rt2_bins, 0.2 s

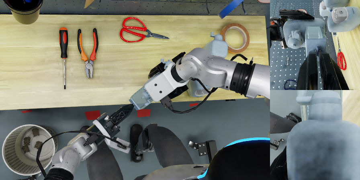R 231 7 152, -21 27 -94, 81 59 -1, 60. L 175 80 145, 62 -78 -7, -4 5 -100, 3. Camera 148 202 876, 10 -18 -98, 0 -98 18

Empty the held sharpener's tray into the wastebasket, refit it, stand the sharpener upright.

0 128 128 128 128 128 128 194 131 127 127 127 127 124 255
